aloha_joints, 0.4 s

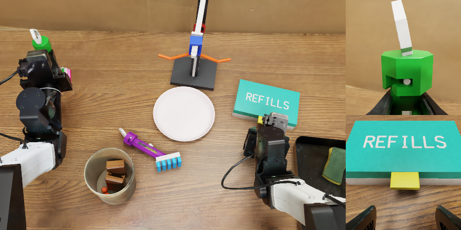R joints 6 86 23 24 16 12, 358 -266 60, 79 -21 -58, -25 -97 1, 57. L joints 3 96 40 60 -9 0, 475 297 241, 98 20 7, 20 -98 1, 24. Camera -2 -2 867, 46 -1 -89, 1 -100 1
[0.055, 1.684, 0.698, 1.048, -0.149, 0.000, 0.26, 0.096, 1.504, 0.394, 0.426, 0.288, 0.213, 0.61]

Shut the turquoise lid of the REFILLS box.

[0.055, 1.684, 0.698, 1.048, -0.149, 0.000, 0.00, 0.073, 1.646, 0.464, 0.499, 0.277, 0.203, 0.61]
